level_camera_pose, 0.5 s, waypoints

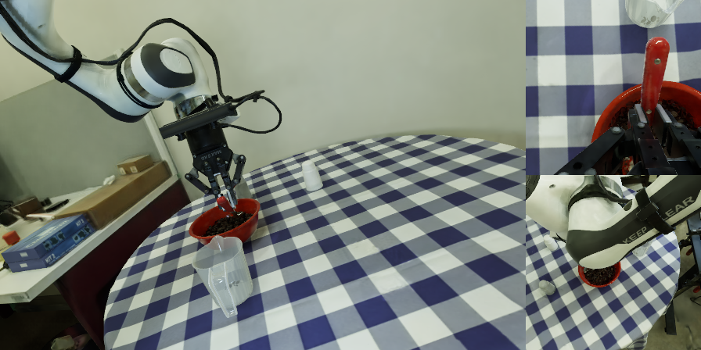R -149 230 597, 3 92 -38, -100 0 -8, 14. Camera 326, -10 31 95, 95 31 0
R463557399503592462400500492014

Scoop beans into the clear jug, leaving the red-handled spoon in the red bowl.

R461552389501599489400500493000
